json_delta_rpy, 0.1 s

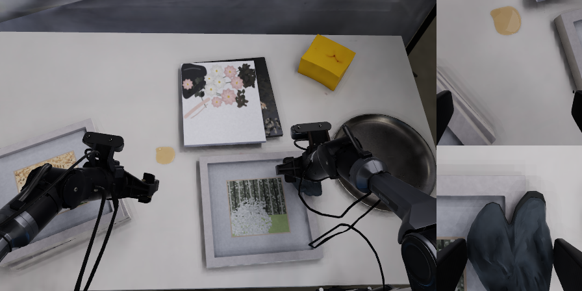R 301 -249 51, 23 0 -97, 4 -100 1, 74. L 267 139 125, 34 -32 -88, -31 -93 22, 100. Camera 1 3 860, 42 -6 -91, -5 -100 4

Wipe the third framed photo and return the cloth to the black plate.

{"right": {"position": {"x": -6.9, "y": 13.9, "z": 1.1}, "rotation": {"roll": 0.3, "pitch": -0.3, "yaw": 0.0}, "grip": 0.62}}
